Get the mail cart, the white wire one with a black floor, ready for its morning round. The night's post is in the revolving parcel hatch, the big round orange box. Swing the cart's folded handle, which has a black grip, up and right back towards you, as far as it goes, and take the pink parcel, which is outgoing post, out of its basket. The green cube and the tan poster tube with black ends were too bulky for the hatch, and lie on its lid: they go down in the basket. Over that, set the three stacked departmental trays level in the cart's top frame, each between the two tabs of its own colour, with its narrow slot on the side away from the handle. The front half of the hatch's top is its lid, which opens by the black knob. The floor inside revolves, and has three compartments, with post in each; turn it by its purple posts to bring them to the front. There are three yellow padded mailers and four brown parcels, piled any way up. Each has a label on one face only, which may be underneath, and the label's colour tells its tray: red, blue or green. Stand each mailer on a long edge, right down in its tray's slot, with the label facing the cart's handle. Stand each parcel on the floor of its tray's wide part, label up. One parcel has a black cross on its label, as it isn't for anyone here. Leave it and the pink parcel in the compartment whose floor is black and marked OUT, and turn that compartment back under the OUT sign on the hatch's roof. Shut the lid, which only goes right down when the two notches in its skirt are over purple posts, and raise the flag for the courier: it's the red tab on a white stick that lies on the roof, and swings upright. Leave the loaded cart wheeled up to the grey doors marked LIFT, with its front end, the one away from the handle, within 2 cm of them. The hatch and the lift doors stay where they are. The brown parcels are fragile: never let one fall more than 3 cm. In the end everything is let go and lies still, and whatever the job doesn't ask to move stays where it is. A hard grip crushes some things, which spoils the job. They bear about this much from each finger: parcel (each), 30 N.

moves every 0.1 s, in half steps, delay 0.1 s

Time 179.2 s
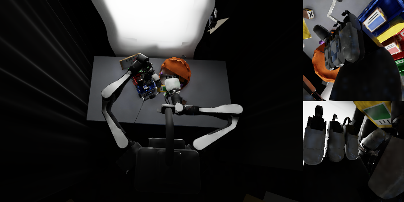C572 R532744355452583527494527404044 L521743358591525467484595527029

L503500499500502500473
L503500499500500500473
L503500499500500500485
L498500499502500501488
L499500502500500500488
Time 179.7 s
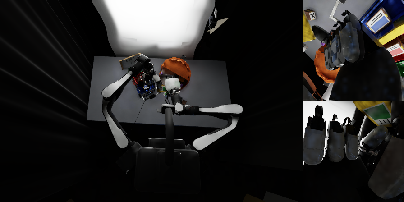C572 R532744355452583527494527404044 L522743357591525467484595527016

L499500502500500500488
hold
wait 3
R499500502500500500519
R499500502500500500519
R500500500500500500513
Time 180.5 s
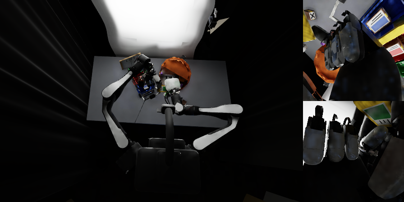C572 R532744355452583527494527404046 L521743357591525467484595527016

R499502497500500500509
R498502499500500500507
R500502500500500500505
R500502500500500500505
R501502498500500500505
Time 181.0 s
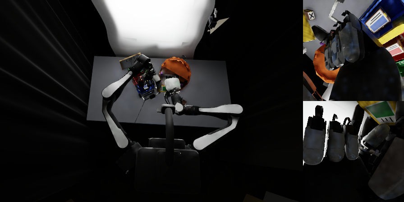C572 R532744356452583528494528404052 L521743357591525467483595527016

R501502498500500500505
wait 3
R509482493
R521464487
R531444485 L481504520514498502490
R538436484 L459506539529494504490
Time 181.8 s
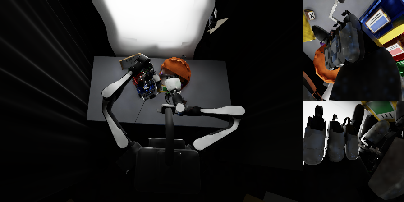C572 R534740354452584526495527404053 L521743358591526467483595528016

R525456491 L424512570551486509490
R512478498 L402512591566482509490
R504496500 L389512600572484509490
L386512603574482510490
L388512604576482511490
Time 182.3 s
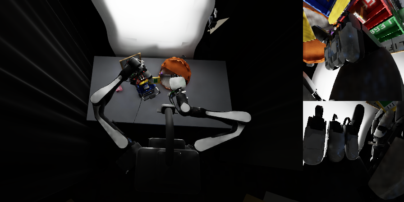C572 R539734353452583528493528404053 L503746377591541494472571565016

L387514601575484513490
L386516597572486514490
L391512592572488514490
L407514575561490515490
L422518564551494518490
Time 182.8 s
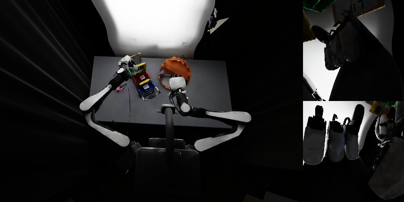C572 R539734352452583528493528404053 L478749402586536537454521587016

L453534538530500515490
L478548516514504513490
L496532505506504507490
L503514499501504507490
L507500499
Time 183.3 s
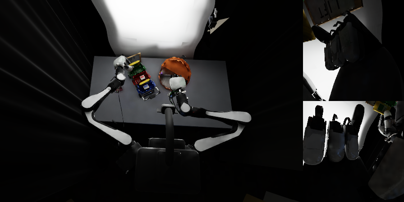C572 R539734352452583528493528404053 L469756408582535545451500587016

L504498500
L504496500
L504496502
hold
hold
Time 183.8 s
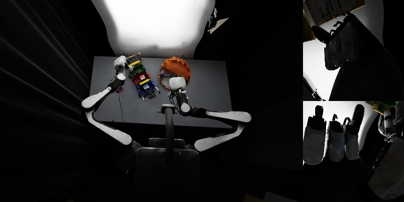C572 R539734352452583528493528404053 L469756408582536545452500588016

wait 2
L502498501495498507490
L502496501491496516490
L507498503491496511490
L507506503492496508490
L506518501499498497490
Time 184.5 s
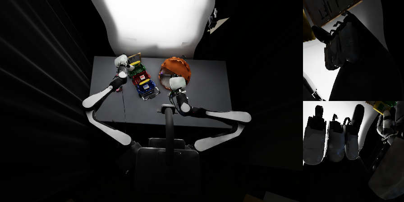C572 R539734352452583528493528404053 L470756408578546543452499587016

L501522503506498487490
L492530499507500490490
L491532496506502492490
L491532496
L495532496500502500490
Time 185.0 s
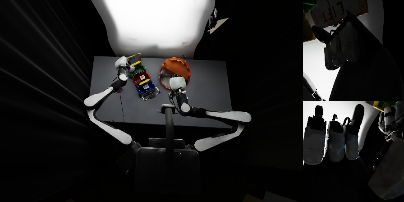C572 R539734352452583528493528404053 L470761409581535546450501587016

L498518499
L498510499
L498504499
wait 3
L498502499500500500528
L500502500500500500528
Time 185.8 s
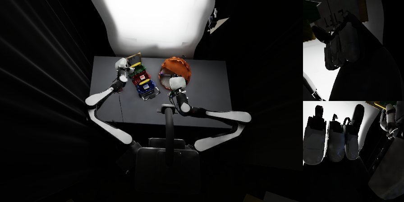C572 R539734352452583528493528404053 L470763409582535546450501587016

L498502499500500500521
L498502499500500500513
L500502500499500502509
L500500500500500500506
L502498501501500498505
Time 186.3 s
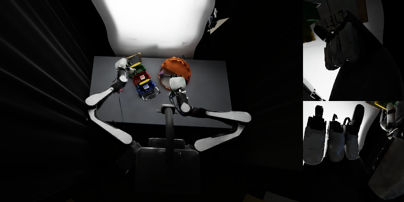C572 R539734352452583528493528404053 L470764409582535546451501587034

hold
hold
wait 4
R514514508492504488496 L500472500
R528530516487508475500 L500444500
R542548529482512462491 L502430496497504503500
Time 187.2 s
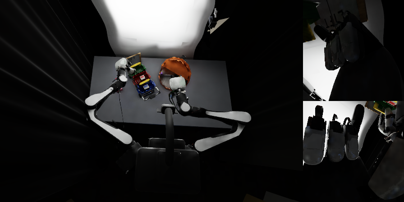C572 R541736353458587525494525403053 L470762408581537545451500587034

R553560538478516449493 L503438488492508509500
R556570542475518446486 L511464474485518520500
R555576539474518445488 L520484463477528527500
R556578537474516445485 L525494456474532530500
R556580537474516443491 L532494457472532529500
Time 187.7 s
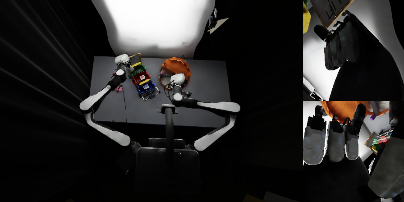C572 R556750361504599510489511401038 L470753403575560526466502594034

R548576536478516451495 L538498453469534537500
R541574531479514458500 L540500448467536540500
R522564525487508475500 L545500447465538540500
R507556518494504489500 L540502448467538542500
R501532509 L531500468479520524500
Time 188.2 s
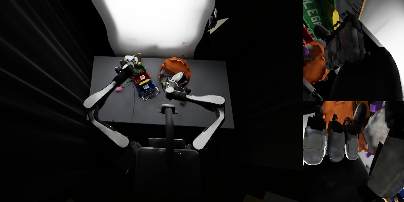C572 R568766368537593493480500402032 L475753391547587484495521598034

R497514503 L523500486491506505500
R497504501 L505500498
L496500500
hold
hold
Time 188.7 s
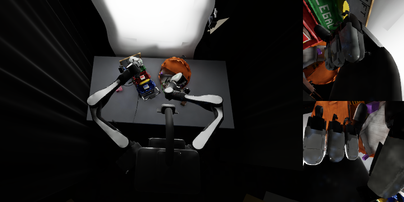C572 R567769369538592492481499402032 L479753388541588475500527596034

hold
hold
R505504519
R510506537
R515512550
R514518554
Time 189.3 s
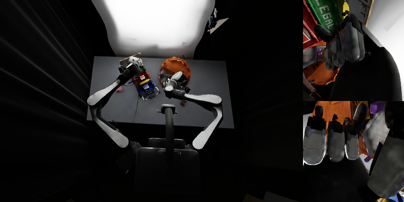C572 R569770373538592492480500402032 L479753388541588475500527596035

R508536536
R504552517
R499552502
R496542498
R497522501
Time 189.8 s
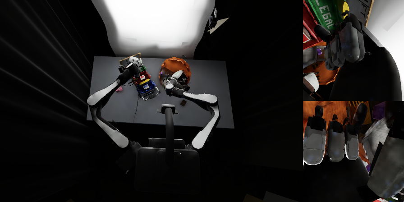C572 R571778379538592492480500402032 L479753388541588475500527596035

R498508499
R500500500500500500470
R500500500500500500470
R499500502500500500483
R497498503502498501488
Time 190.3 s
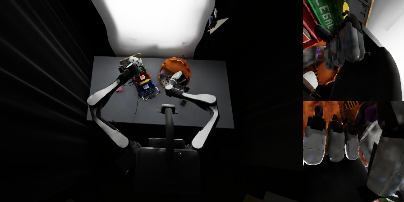C572 R571781378539592491479499402015 L479753388541588475500527596035

R497498503502498501488
R498498504502500501488
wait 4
R477500492500484500490
R456500481500468500490
R434500480500448500490
R423500482499438502490
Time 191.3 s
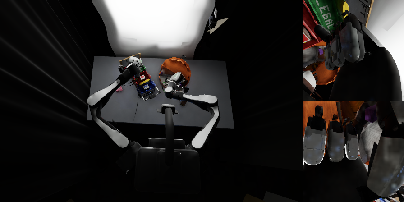C572 R567781377540592497491500400015 L479753388541588475500527596035

R423500493497440501490
R423500502497446501490
R432500512497462501490
R441500516498476499490
R441502525498488499490
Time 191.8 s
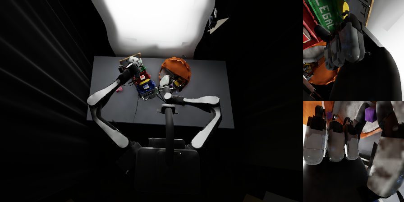C572 R548781377536592513534500406015 L479753388541588475500527596035

R437500534500494500490
R442500543
R446500549
R457500555
R461500560
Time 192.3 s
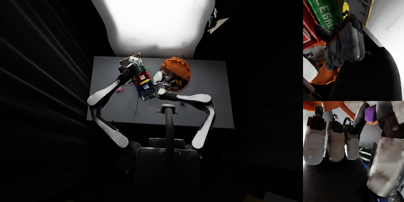C572 R535781387536592515539500408015 L479753388541588475500527596035

R472500564
R480500567
R489500561
R496500550
R499500528
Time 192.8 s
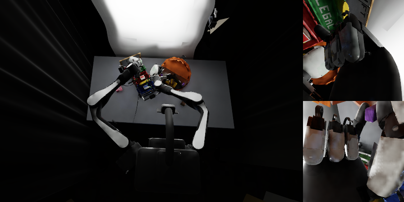C572 R530781402536592515539500408015 L479753388541588475500527596035

R501500509
hold
hold
hold
R501500498498500499534
R501500498498500499534
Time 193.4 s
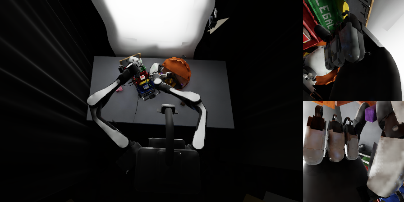C572 R530781404536592515538500408016 L479753388541588475500527596035

R501500498500502500525
R503504497500502500516
R502504496498500499510
R503504499498500499507
R503502499500500500506
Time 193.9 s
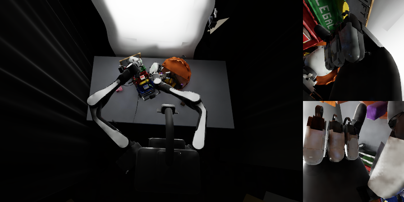C572 R529780404536592515539500408037 L479753388541588475500527596035

R502502501500500500506
R502500501500500500505
R502500501500500500505
R502500501500500500505
R500500500500500500505
R500500500
R503472499
R505444498
R511428494501504503505
R518424493502508505505
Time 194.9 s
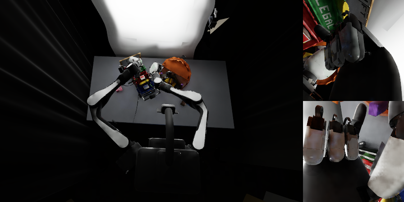C572 R529775403536592514539499408039 L479753388541588475500527596035

R556452452499526517508
R590474417500540526508
R619486397497548527511
R631488393497550527509
R628486396498548525510
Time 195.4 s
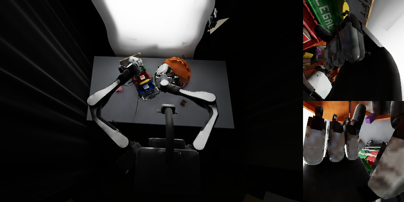C572 R543767388519598506513503401043 L479753388541588475500527596035

R620488399497546523508
R603490414498538521507
R588492427499532517506
R557494459499518508505
R527496483497506501505
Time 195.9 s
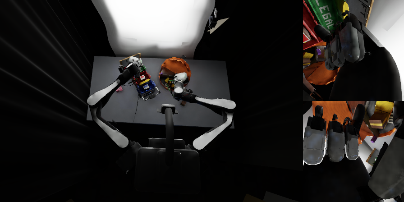C572 R565765368500600500479500402048 L479753388541588475500527596035

R505496498500500500505
R498498499502500501505
hold
hold
hold
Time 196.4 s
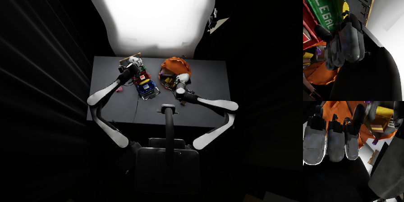C572 R567765366500600500478500403048 L479753388541588475500527596035

hold
R491500511499476497505
R481502524496452494505
R475504533499436493506
R475504537499432491505
R479504539503430488506
R478502541505430489506
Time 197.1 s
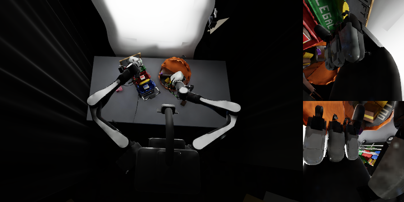C572 R560765373508600501525499403049 L479753388541588475500527596035

R478502541507430488505
R480502541509432489505
R480504541514432488505
R479504543516432489505
R481508540516432487505
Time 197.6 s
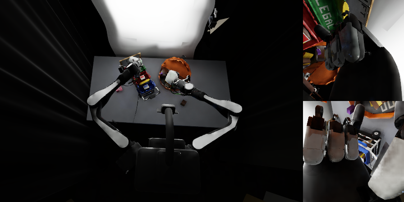C572 R553765383515597519578500437050 L479753388541588475500527596035

R479512534516436494500
R482528521509456495500
R489542510503476499500
R494532504500490500500
R498518499
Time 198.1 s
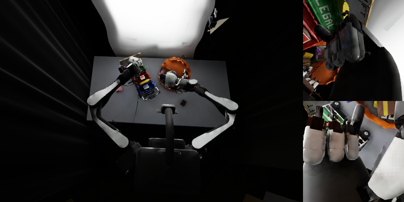C572 R550769389510594534596500472051 L479753388541588475500527596035

R500506500
hold
hold
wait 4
R490508502
R481514505500502500500
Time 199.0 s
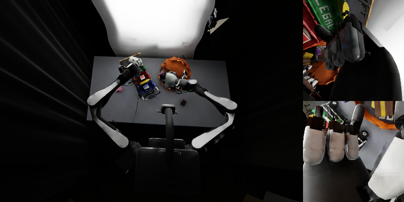C572 R550771389510594533596500472051 L479753388541588475500527596035

R481530503
R485540500
R494544499
R496542498
R498534499
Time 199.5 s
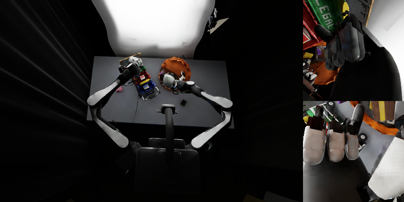C572 R547778389510594534596500472051 L479753388541588475500527596035

R499528497
R499514497
R498506499
R500500500500502500462
R500500500500502500462
